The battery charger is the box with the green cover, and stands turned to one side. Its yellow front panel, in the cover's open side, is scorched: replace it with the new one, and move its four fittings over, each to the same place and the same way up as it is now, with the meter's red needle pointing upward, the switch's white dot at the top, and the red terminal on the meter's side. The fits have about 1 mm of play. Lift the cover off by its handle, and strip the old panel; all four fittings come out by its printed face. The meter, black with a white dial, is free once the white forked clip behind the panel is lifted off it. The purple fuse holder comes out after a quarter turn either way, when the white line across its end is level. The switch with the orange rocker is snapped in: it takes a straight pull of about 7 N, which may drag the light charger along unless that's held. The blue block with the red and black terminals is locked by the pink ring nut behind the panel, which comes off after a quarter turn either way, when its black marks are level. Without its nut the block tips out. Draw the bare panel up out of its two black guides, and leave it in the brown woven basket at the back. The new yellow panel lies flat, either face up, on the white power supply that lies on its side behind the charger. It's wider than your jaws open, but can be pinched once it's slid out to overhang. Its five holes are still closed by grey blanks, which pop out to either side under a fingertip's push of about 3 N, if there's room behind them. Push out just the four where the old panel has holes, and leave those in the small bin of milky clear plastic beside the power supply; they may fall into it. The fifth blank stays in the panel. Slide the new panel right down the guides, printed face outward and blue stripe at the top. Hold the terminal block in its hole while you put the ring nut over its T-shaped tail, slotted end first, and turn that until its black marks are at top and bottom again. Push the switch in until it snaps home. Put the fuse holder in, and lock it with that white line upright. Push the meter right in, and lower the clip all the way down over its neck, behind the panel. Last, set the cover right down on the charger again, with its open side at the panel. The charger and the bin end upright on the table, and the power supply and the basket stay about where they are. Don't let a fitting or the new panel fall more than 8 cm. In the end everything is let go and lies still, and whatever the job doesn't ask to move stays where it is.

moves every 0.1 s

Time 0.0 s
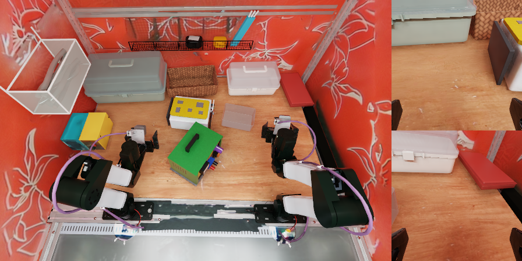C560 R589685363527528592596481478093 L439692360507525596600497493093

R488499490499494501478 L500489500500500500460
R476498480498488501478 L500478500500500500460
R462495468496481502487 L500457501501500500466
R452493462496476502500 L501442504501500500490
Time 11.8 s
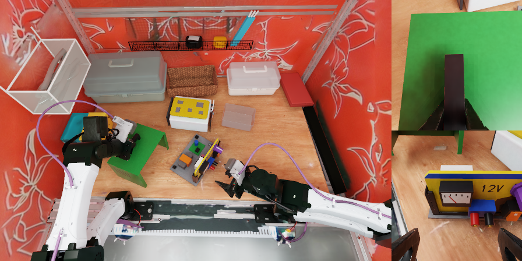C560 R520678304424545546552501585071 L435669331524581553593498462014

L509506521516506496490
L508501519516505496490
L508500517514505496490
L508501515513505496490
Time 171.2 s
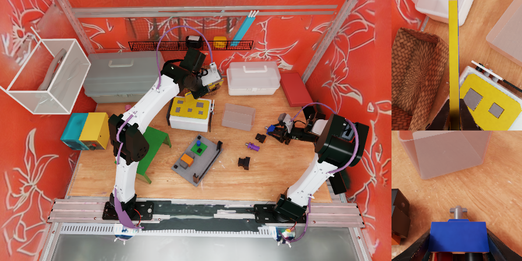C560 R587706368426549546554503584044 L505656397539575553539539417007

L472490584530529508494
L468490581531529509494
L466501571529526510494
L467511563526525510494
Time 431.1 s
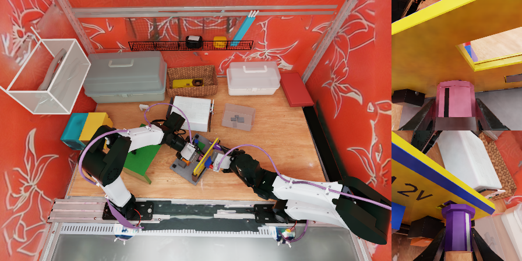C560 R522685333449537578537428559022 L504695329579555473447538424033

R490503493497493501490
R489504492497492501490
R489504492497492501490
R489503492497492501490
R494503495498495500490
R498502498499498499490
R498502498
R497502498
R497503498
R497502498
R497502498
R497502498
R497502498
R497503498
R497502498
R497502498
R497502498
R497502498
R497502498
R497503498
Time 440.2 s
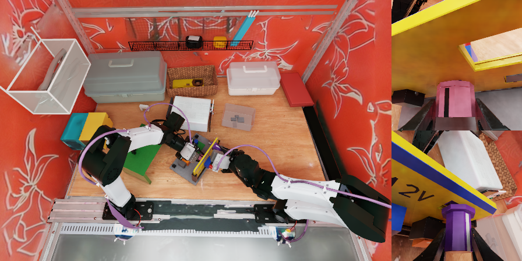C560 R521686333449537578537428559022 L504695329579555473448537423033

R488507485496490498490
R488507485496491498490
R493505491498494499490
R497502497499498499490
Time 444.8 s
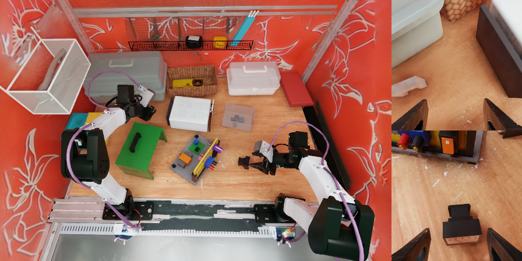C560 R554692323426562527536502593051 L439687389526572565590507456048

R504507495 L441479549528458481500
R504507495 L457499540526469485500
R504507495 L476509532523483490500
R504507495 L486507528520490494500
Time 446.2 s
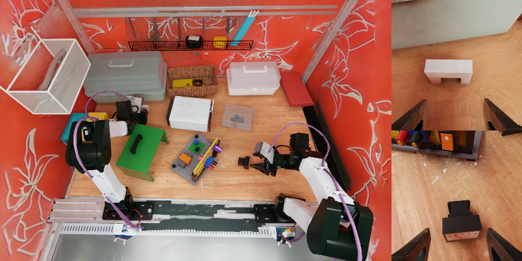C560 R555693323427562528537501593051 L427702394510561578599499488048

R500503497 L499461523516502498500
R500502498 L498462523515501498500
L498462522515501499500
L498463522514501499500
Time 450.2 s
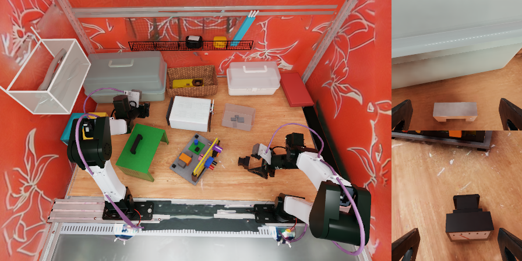C560 R554698322425564520531507595071 L427696403514547587599499484075

R495513509507495500500 L502528502498501502500
R496518507504497499500 L498524505499499503500
R496520504503498499500 L498518503500499503500
R496519505503499499500 L498511502500499503500
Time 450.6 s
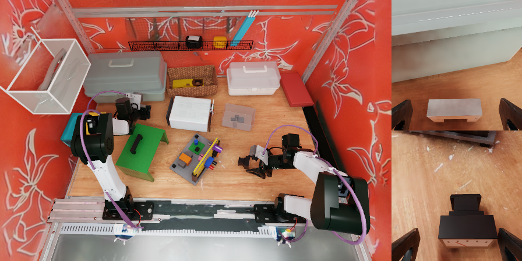C560 R553703323425563519528505596071 L427701404515548587599499484075

R498514505503500499500 L498509500499499503500
R500508506503501499500 L499513497497499502500
R502502508504501500500 L499513497497499502500
R503500507503501500500 L499513497497499502500
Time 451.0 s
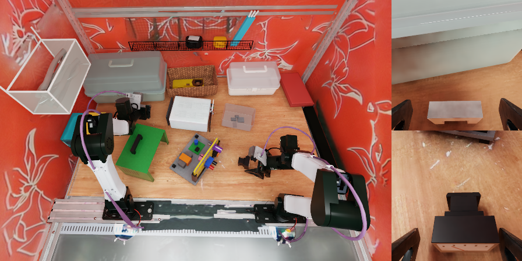C560 R553705324425563520528503596071 L427700404515547587599499484075

R502500505 L499513497497499502500
R501500504 L498513497497499502500
R501500504 L499513497497499502500
R501500504 L499512497497499502500
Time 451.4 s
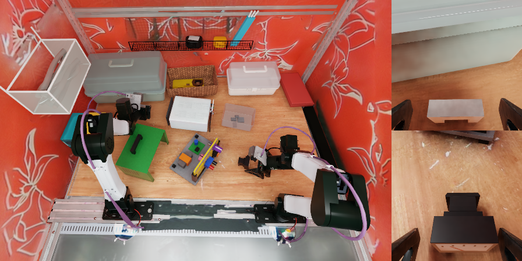C560 R553705324425563520528502596071 L427701404514548587599499484075

R501501504 L499510497498499502500
R501500504 L498510497
R501500503 L499510497
R501500503 L499510497
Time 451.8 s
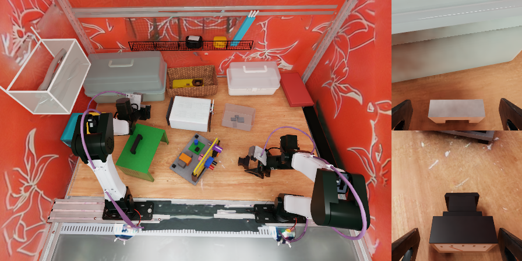C560 R553705324425563520528502596071 L427701404514548587599499485075

R501500503 L500510497497500502500
R501500503 L499510497497500502500
R501500503 L499510497497500502500
R501500503 L500510497497500502500
R501500503 L500510497497500501500
R501500502 L500510497497500501500
L500510497497500502500
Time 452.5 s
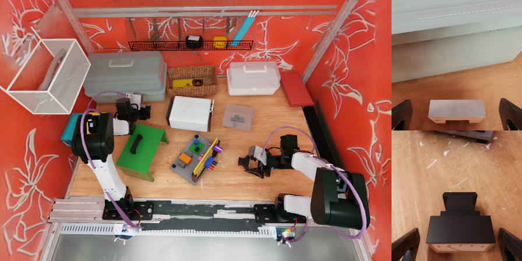C560 R553705324425563521528502596071 L427701404514548587599499485075

L500510497
L500510497497500501500
R500499501501500500460 L499510497497500501500
R500499501501500500460 L500510497497500501500
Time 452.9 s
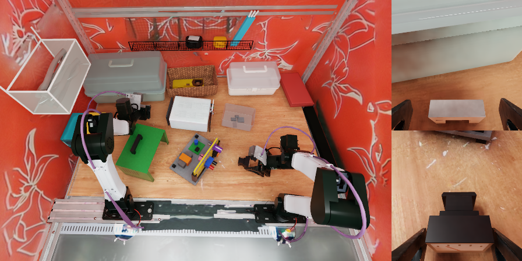C560 R553705325425563521528501596051 L427701404514548587599499485075

R500499500501499500460 L500510497497500502500
R500499500501499500460 L500510497497500502500
R500499500501499500460 L500510497
R500499500500499500460 L500510497497500502500
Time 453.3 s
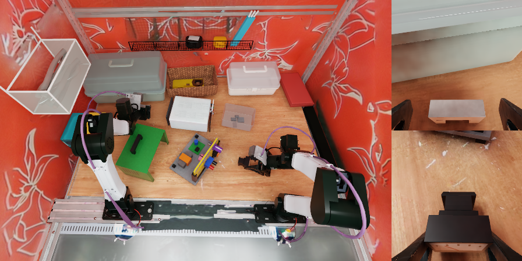C560 R553705325425563521528501596045 L427701404514548587599499485075

R498483502502499502490 L500516495495499503500
R497466503504498503490 L499522492493498505500
R497444503504498503490 L499520492494498504500
R497427504505498502490 L499515493495499503500
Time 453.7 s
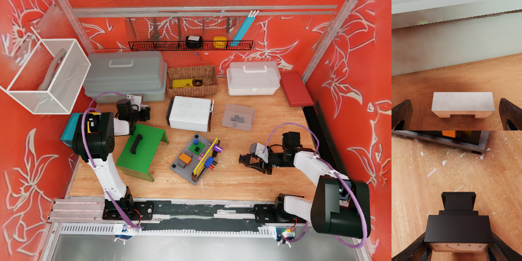C560 R553697326426563523528498596045 L425704404510550586599502487075

R485428490501500501490 L502505496498500501500
R473437474496502499490 L503498499500502498500
R459461459493505503490 L503498499
R455479456492510506490 L503499499
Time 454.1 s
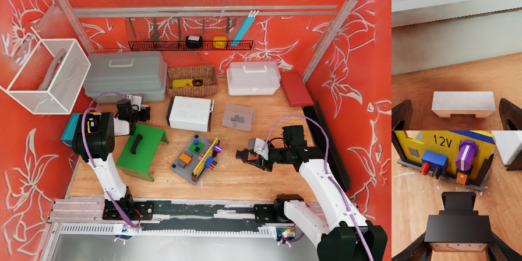C560 R544678320425561525525492596045 L425704404510550586599502487075

R461493465492515507490 L504499499
R466503474492517507490 L505499499
R471502490494519504490 L505499499
R472502499497520502490 L504499499
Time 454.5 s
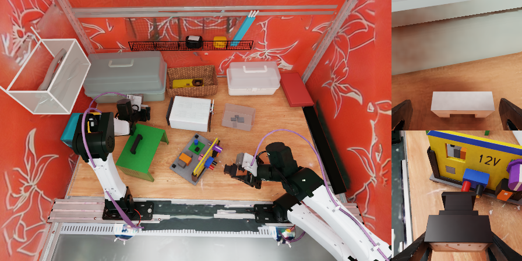C560 R532679305423560522527499596045 L425704404511550586599502487075

R472501502499520502490 L504499499
R471500503502520503490 L504499499
R470498500503521507490 L504499499
R469496497505521510490 L504499499
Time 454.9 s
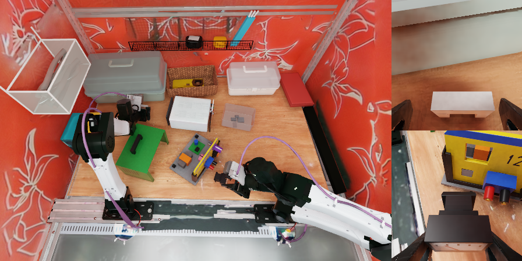C560 R523683298427563525533501595045 L425704404511550586599502486075

R475499508505521512490 L504499499
R481501523506522513490 L505499499
R485497538506522513490 L504499499
R482491539506519513490 L504499499
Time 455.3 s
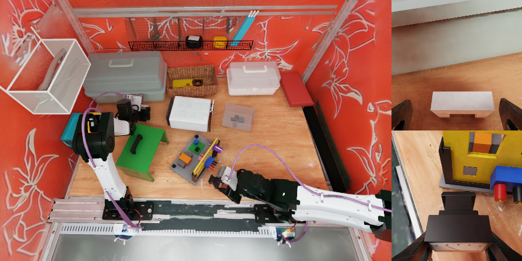C560 R518690299430563535544500590045 L425704404511550586599502486075

R483482531506513513490 L504499499
R486479522506509513490 L504499499
R490477514506506512490 L504499499
R493479510506505509490 L504499499
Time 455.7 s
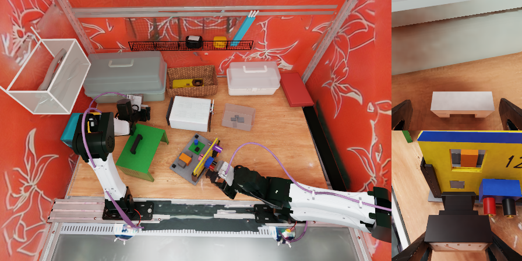C560 R516689304430559539550501587045 L425704404511550586599502486075

R495483509505504507490 L504499499
R496484508505504507490 L504499499
R496484508504504507490 L503499499
R496484508504504507490 L503499499
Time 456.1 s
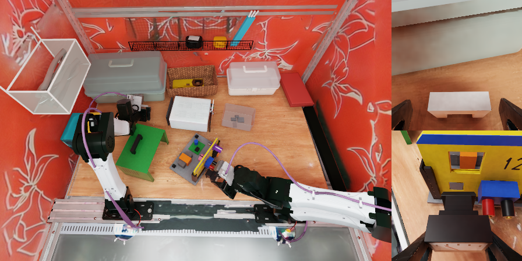C560 R516689304430559540550501587045 L426704404512550586599501485075

R496485508504504507490 L502499499
R496485508504504507490
R496485508504504507490
R495485508504504507490
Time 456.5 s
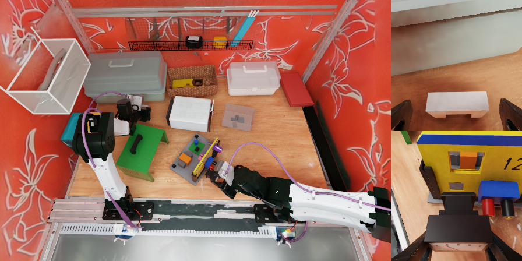C560 R515689304430559540550501587045 L426704403513550586599501485075

R496485508504504507490
R496486507504503506490
R497488506504503505490
R497489506504503505490
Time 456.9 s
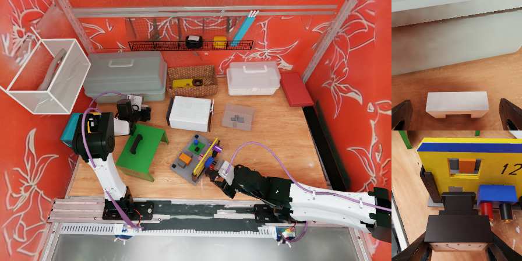C560 R515688304429557541551501586045 L426704403513550585599501485075

R497489506503503504490
R497490505503503504490
R497490505503502504490
R497490505503502504490
R497490505503502504490
R497490505503502504490
R497490505503502504490
R498491504503502504490
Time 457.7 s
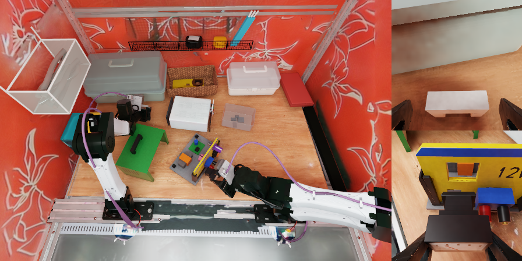C560 R515687305428555542552501586045 L426705403513551585599501485075

R498492503502502503490
R499495502
R499498501
hold
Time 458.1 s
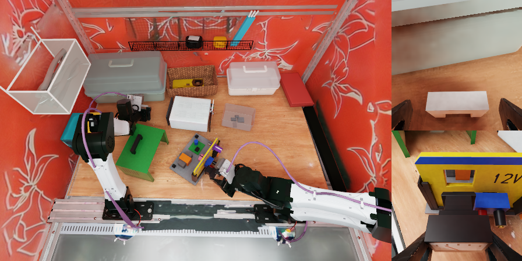C560 R515686306428554544553501585045 L426704403513550585599501485075

hold
hold
hold
hold
L500501499500500500460
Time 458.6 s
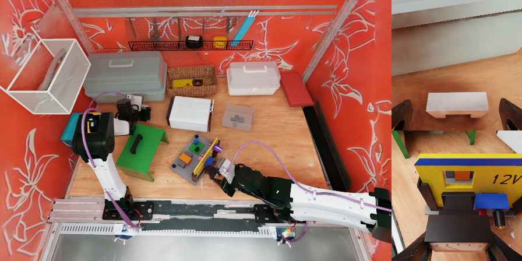C560 R515686306428553545553501585045 L426704403513550586599501485068

L500501499500500500460
L500501499500500500460
L500501499500500500460
L500501499500500500460
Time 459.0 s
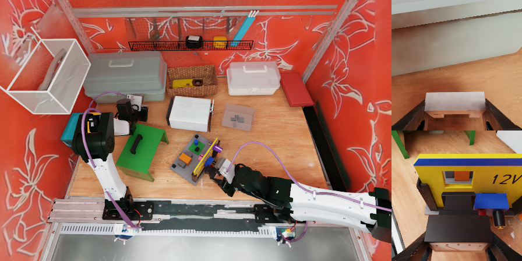C560 R515686306428553545553501585045 L426704403513550586599501485045

L500501499500500500460
R498499502501500501490 L497486501500498501490
R496498504 L495472502501497502490
R494498505501500502490 L496452502501497502490
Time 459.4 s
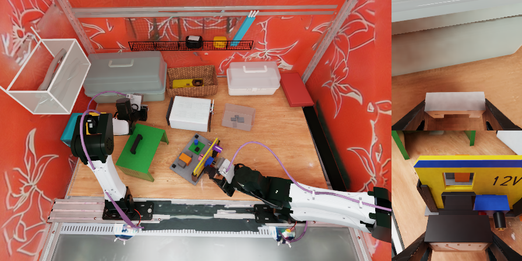C560 R514686306428553545553501585045 L426701403512551585599501485045

R492498505501500503490 L496438504502498502490
R492496506502500503490 L500423505501501501490
R492496506502500504490 L504414504500503500490
R493496506501501503490 L518425482497516501490
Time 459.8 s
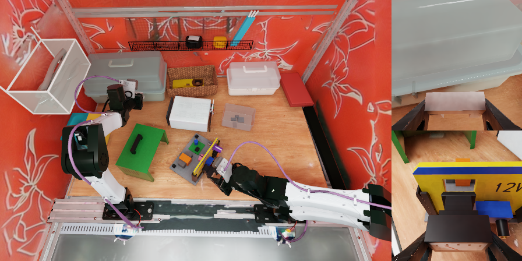C560 R512686308427551545554501584045 L426675404512546588599502485045

R494497506501501503490 L533441461495530501490
R496498504 L547477438492543501490
R498497503 L557501427491551501490
R499497503 L562509426493557501490
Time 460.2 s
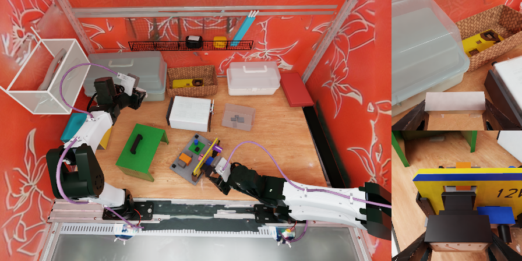C560 R510686308427550546554502584045 L438661390541547578588503452045

R500498503 L567511423495560501490
R500498502 L567512422496561500490
R501499502 L565509421496561499490
R501499502 L565501420498562498490
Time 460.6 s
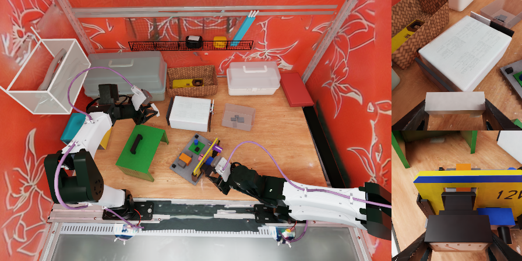C560 R510685308426550546554502584045 L455665370572552545551502414045

R501499502 L564497419498562496490
R501499502 L561501417496561495490
R501499502 L557503413494559495490
R501499502 L552501415494557497490
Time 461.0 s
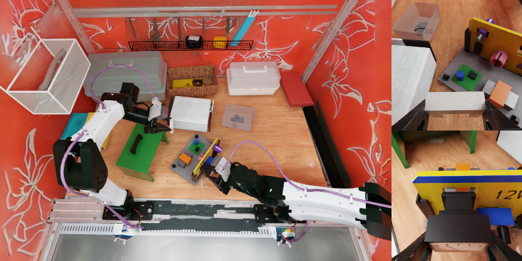C560 R510685308426550546554502584045 L475666349584554497494503400045

L547499417494555498490
L538500430494546498490
L529503442493537498490
L518509460493522498490
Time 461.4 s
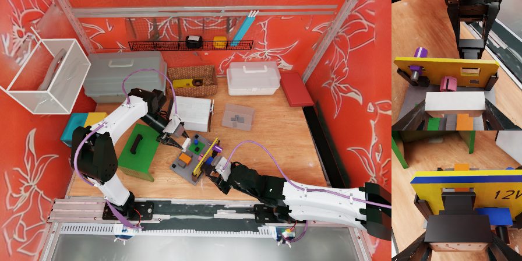C560 R510685309427550546554502584046 L489667329574554460450504413045

L513512473493511497490
L508510484493505498490
L504508489492502499490
L503501496494501498490
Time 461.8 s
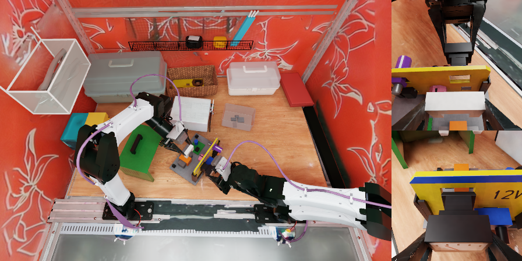C560 R510685309427550547554502584046 L491670325572553455445503417045

L502499498493500498490
L502499497493500498490
L502499497493500498490
L503499497493501498490
L503499497493501498490
L503499497493500498490
L502499497493500499490
